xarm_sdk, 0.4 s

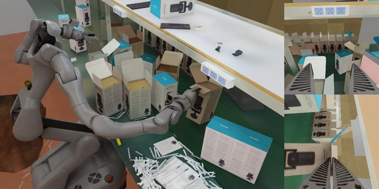R 688 -399 287, 90 43 -9, 9 3 100, 3. L 334 320 408, 93 -1 -37, -2 -100 -3, 119. Base. Camera -161 -1315 1078, 38 73 -56, 89 -46 0
right.set_servo_cartesian([687.9, -398.7, 287.0, 95.2, -0.8, 115.8])
right.set_gripper_position(18)
left.set_servo_cartesian([333.6, 320.0, 408.2, -175.3, -68.5, -5.8])
left.set_gripper_position(843)
base.move(0.0, 0.0, 0.0)

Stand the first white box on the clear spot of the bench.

right.set_servo_cartesian([688.6, -399.3, 291.8, 94.8, -0.8, 115.7])
right.set_gripper_position(0)
